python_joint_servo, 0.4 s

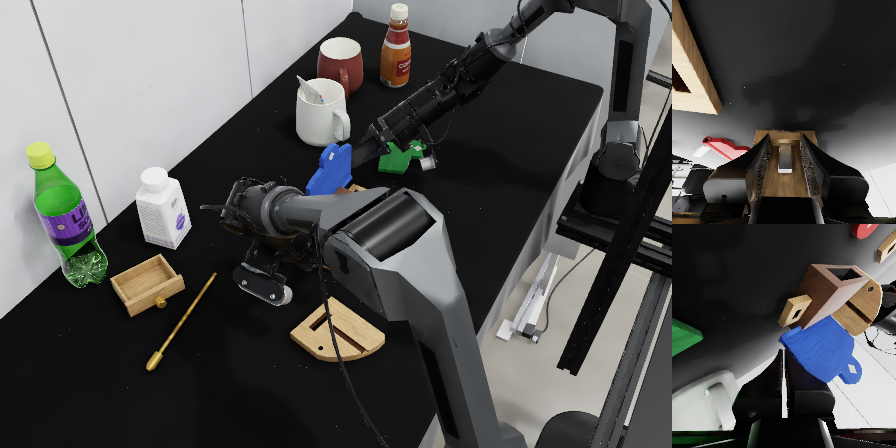R joints 7 103 -42 -63 -37 -103, 382 -129 57, 56 63 -53, -29 75 59, 0. L joints -21 115 -79 -37 52 -85, 361 70 29, -1 -50 -86, 100 -4 1, 36. Camera -2 635 787, 33 -61 -72, -88 -48 0
right.servo_j([0.127, 1.806, -0.735, -1.093, -0.648, -1.795])
right.gripper.move(0.000)
left.servo_j([-0.360, 2.015, -1.375, -0.644, 0.908, -1.482])
left.gripper.move(0.036)

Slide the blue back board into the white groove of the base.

right.servo_j([0.230, 1.818, -0.756, -0.965, -0.593, -1.836])
left.servo_j([-0.361, 2.020, -1.379, -0.659, 0.907, -1.471])
left.gripper.move(0.000)
